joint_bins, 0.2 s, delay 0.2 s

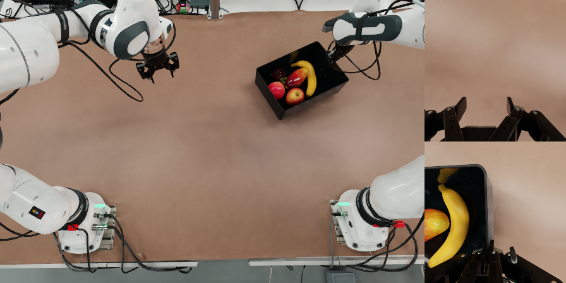R joints -2 23 4 -112 -1 134 -22, 605 -496 106, -3 1 -100, 43 -90 -2, 6. L joints -30 2 -6 -121 1 123 -56, 446 210 244, -1 0 -100, 33 -94 0, 70. Camera -95 22 1034, 34 1 -94, -1 -100 -1

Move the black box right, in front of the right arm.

118 131 124 133 129 124 113 0 128 128 128 128 128 128 128 199
